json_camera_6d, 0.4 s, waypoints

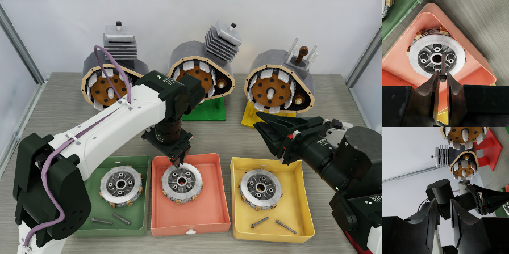R 155 -10 563, -47 -61 64, -12 76 64, 18. L -39 84 696, -11 49 86, 64 -63 44, 10. Camera 709, 0 -60 -80
{"right": {"position": [0.155, -0.010, 0.563], "rotation": [0.876, -0.220, 0.429, -0.120, 0.763, 0.636], "gripper": 0.018}, "left": {"position": [-0.039, 0.084, 0.696], "rotation": [-0.757, -0.604, 0.247, 0.644, -0.628, 0.437], "gripper": 0.010}}

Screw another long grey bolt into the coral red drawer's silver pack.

{"right": {"position": [0.155, -0.010, 0.563], "rotation": [0.876, -0.220, 0.429, -0.119, 0.763, 0.636], "gripper": 0.018}, "left": {"position": [-0.041, 0.089, 0.694], "rotation": [-0.755, -0.604, 0.255, 0.644, -0.613, 0.457], "gripper": 0.000}}
